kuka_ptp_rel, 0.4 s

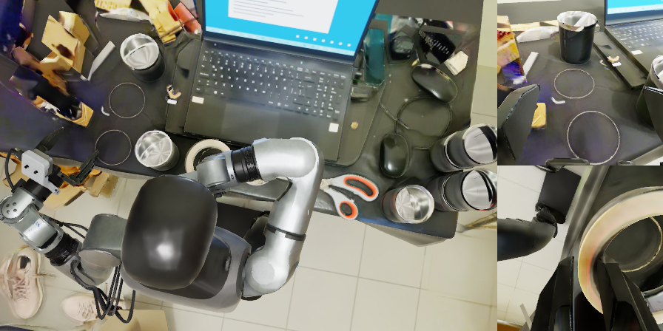R joints -116 -28 80 -31 98 73 0, 135 4 69, -5 10 -99, 92 39 0, 14. L joints 12 18 78 -41 -23 51 -82, 153 285 135, 90 -33 -28, -33 -94 4, 82. Camera 90 -81 1007, 11 2 -99, 22 -98 0

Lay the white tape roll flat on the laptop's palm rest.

R: PTP_REL {A1 -0.07, A2 -3.77, A3 3.01, A4 4.32, A5 -23.09, A6 -3.77, A7 23.36}
R: GRIP(0.0)
